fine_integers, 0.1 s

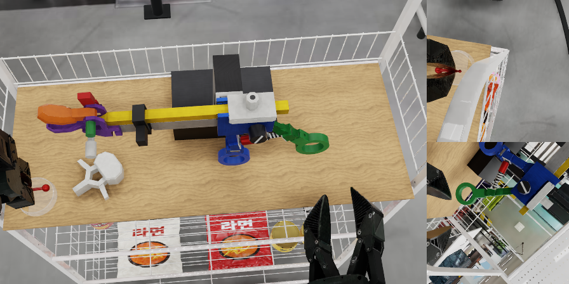R 442 -147 141, 98 -16 -11, -4 -71 70, 40. L 519 303 63, 16 2 -99, 97 17 16, 2. Camera 239 38 774, 43 -3 -90, -8 -100 0
44221,-14747,14136,18777,6013,15796,3963,51882,30332,6324,19441,23115,1801,208

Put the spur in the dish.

44236,-14756,14148,18797,6004,15791,4024,51919,30345,5915,19551,23063,1891,0
